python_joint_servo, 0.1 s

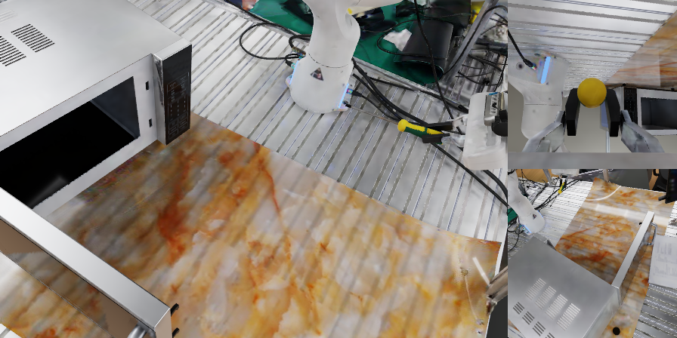R joints 41 18 39 -129 -21 88 41, 112 291 139, 9 -81 -58, 99 13 -3, 26. Camera 890 200 784, -57 -22 -79, -50 86 13
arm.servo_j([0.720, 0.316, 0.683, -2.257, -0.374, 1.531, 0.714])
arm.gripper.move(0.026)

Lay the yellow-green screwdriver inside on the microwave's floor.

arm.servo_j([0.681, 0.210, 0.687, -2.359, -0.462, 1.592, 0.619])
arm.gripper.move(0.000)
